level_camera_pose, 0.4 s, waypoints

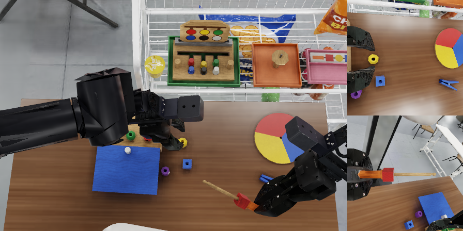R 181 874 78, -65 66 -37, 8 54 84, 16. L 19 985 259, 41 91 -4, -9 0 -100, 33. Camera 1070, 0 95 31, 100 0 0
R545718270435566463508554584016 L505746315541591496491500400033

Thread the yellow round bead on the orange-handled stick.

R545718270435566463508554584000 L505759315540591493484500401033
